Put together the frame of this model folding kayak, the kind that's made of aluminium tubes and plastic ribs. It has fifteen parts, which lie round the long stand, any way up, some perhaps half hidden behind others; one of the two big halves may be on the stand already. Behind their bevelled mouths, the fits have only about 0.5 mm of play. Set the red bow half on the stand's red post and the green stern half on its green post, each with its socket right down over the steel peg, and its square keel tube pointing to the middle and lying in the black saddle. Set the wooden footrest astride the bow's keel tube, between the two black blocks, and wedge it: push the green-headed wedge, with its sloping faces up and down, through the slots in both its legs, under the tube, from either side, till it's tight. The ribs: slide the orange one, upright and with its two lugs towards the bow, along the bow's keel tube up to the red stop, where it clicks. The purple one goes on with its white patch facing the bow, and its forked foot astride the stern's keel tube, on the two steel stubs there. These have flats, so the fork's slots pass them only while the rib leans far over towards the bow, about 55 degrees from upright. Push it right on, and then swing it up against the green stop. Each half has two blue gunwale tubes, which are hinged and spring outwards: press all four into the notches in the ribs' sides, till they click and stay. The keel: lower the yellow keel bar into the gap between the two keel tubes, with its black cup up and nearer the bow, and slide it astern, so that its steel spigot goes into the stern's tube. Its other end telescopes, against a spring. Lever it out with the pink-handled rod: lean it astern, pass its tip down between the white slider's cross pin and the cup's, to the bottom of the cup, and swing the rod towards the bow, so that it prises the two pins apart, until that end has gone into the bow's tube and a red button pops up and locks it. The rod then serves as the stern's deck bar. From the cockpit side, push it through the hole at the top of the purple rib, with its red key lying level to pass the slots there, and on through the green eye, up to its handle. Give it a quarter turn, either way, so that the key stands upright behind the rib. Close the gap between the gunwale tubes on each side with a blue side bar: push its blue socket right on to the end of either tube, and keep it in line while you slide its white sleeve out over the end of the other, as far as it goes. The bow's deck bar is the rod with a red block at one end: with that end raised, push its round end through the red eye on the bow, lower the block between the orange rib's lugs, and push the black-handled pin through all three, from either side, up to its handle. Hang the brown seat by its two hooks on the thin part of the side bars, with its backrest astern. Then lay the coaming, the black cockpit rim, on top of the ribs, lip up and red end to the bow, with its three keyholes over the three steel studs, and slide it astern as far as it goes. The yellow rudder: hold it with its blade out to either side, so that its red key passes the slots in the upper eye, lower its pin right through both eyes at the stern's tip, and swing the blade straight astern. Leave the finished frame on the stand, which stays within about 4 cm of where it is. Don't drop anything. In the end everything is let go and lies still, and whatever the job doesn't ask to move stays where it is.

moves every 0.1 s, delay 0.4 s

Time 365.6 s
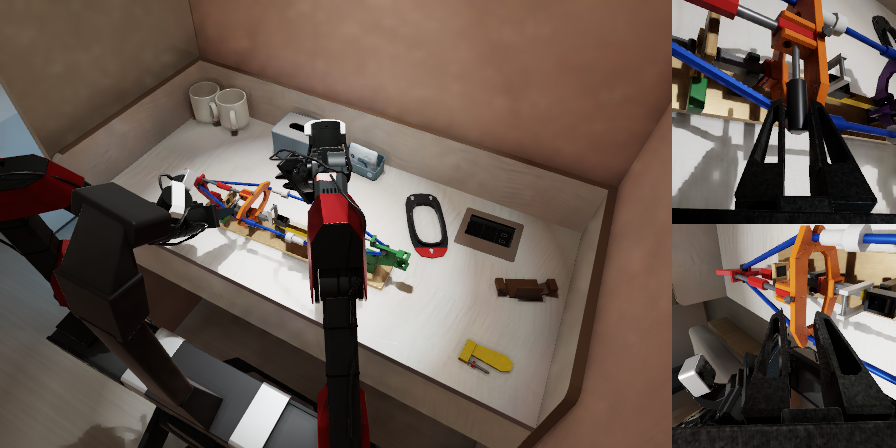C549 R469672434440560552556578474015 L442688427560543568578449463012

hold
L500501501499501502490
L500500503497502503490
L501499505
L502498505
L500500500
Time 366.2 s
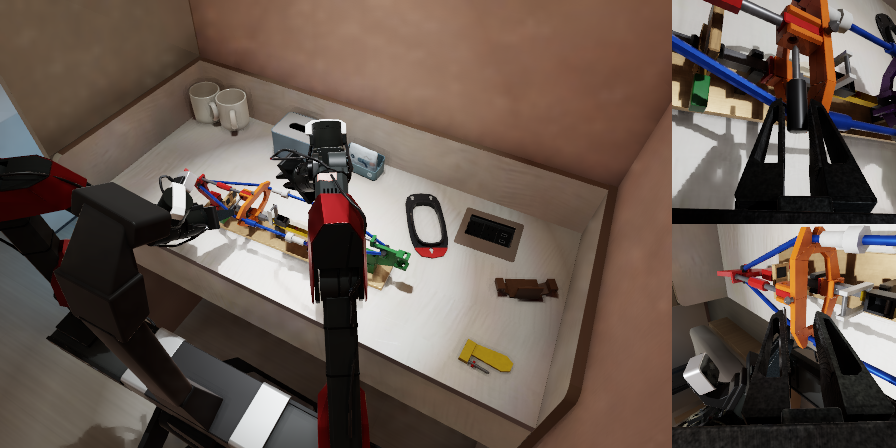C549 R469672434440560553556579474015 L441689427560544567578449463012

L500500500
hold
hold
hold
L500499502
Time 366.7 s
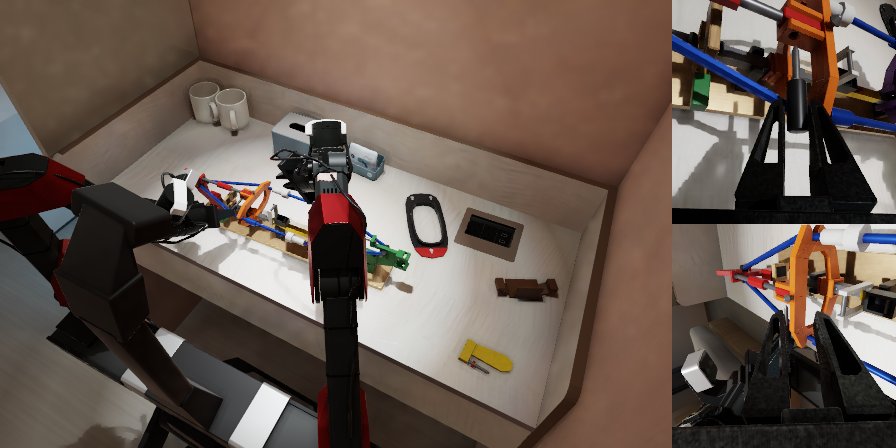C549 R469672434440560553556579474015 L442689427560546565578450463012

L500498503499500499490
L500499503
L499499503
L500499503
L500499503
L500499503
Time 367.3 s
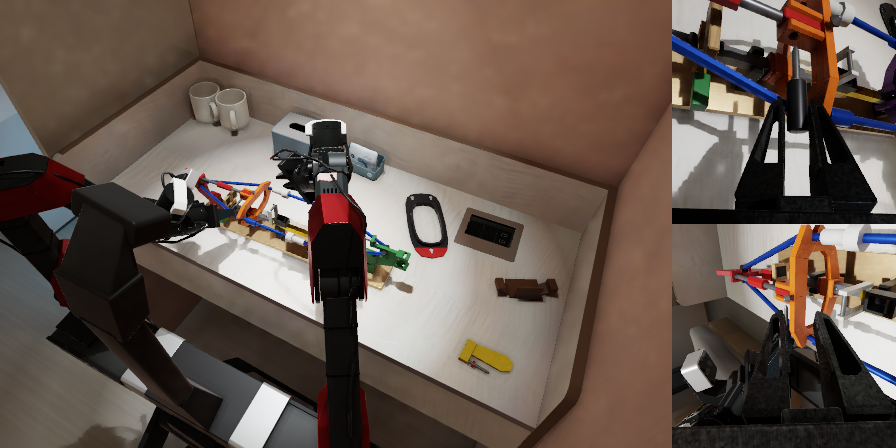C549 R469672434440560553556579474015 L442689427560547565578450463012

L500499503
L500499503
L500499503
L500499503
L500499503
L499498502
L499498502
L500498502
L500498502
L500498503
L499498502
L499498502
L500499502
L500499502
hold
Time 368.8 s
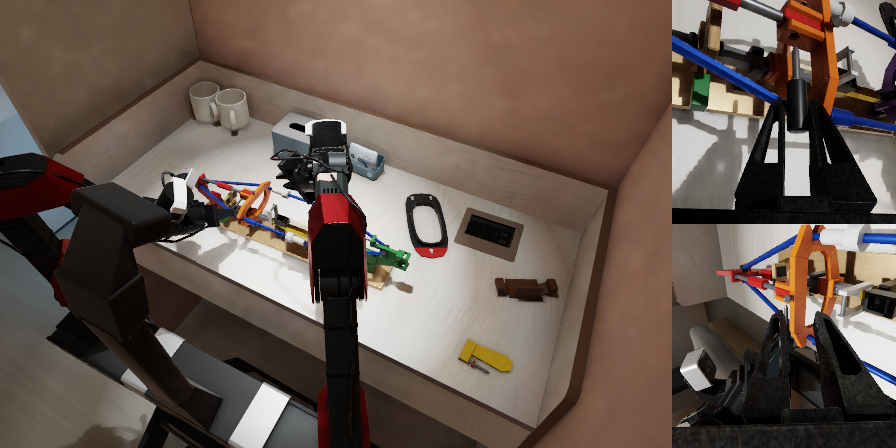C549 R469672434440560553556579474015 L442689428561547564578450463012

hold
hold
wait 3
L500500499
hold
hold
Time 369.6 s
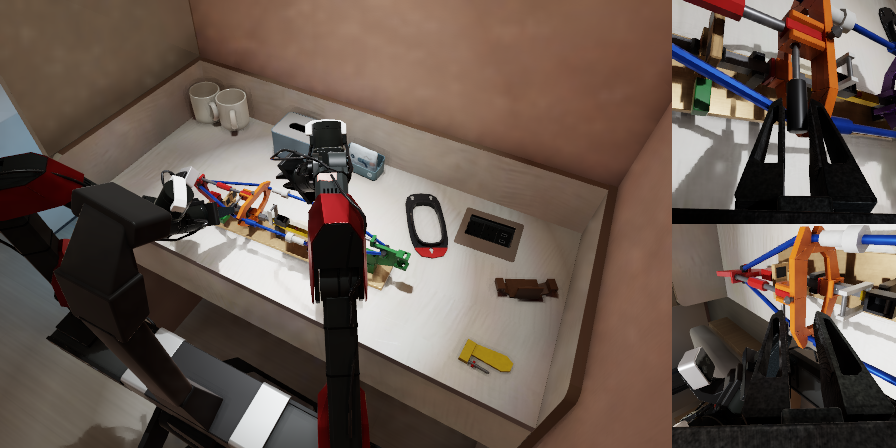C549 R469672434440560553556579474015 L441688428560546565578449464012

hold
hold
hold
hold
L500500502
L501500503
L501500502
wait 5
L500500501
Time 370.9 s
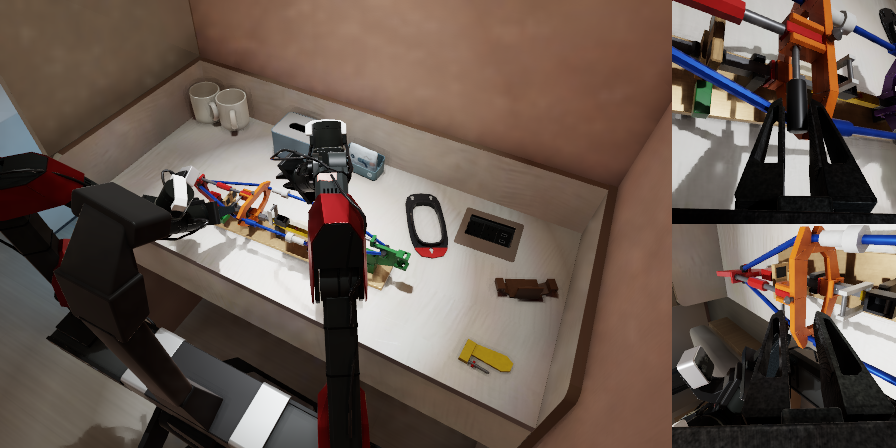C549 R469672434440560553556579474015 L442688429560546565578449464012

L500499502
L501499503
L502499505
L502499505
L502499505
L502498506
L503498506
L502498506499500500490
L502498505
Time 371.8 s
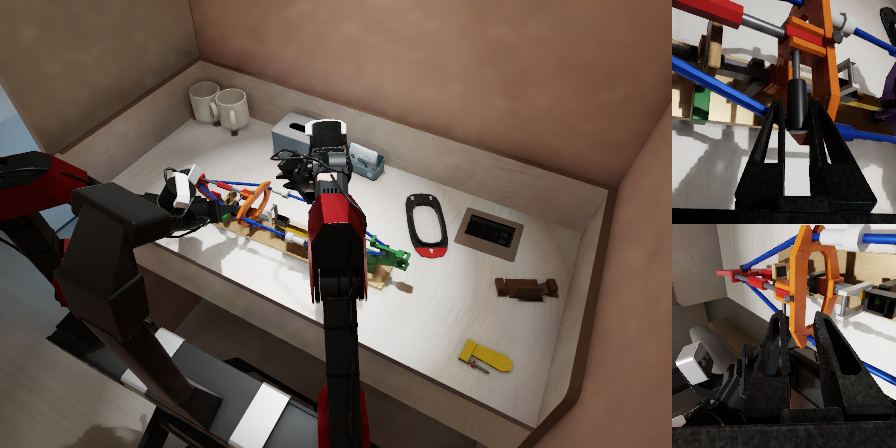C549 R469672434440560553556579474015 L442688431560547564578449464012

L502498506
L503498506
L502498506
L502498505
L502498505
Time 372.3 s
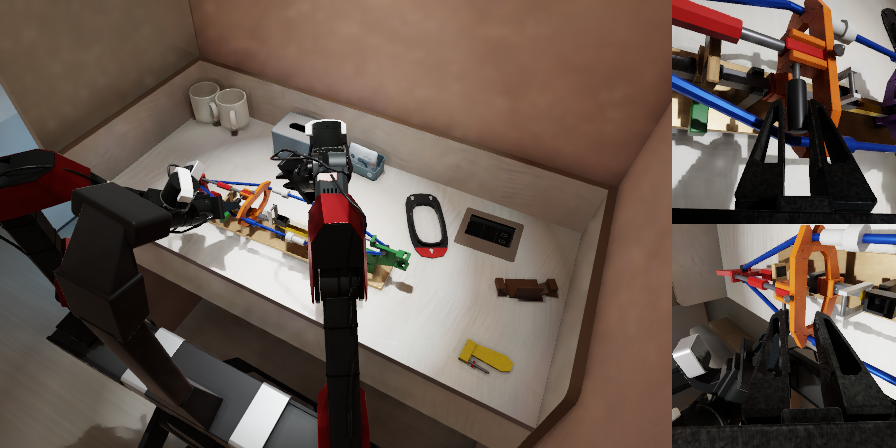C549 R469672434440560553556579474015 L444688433560548564578450464012

L502499504
L501499504
L501499504
L501498505500499500490
L501499505
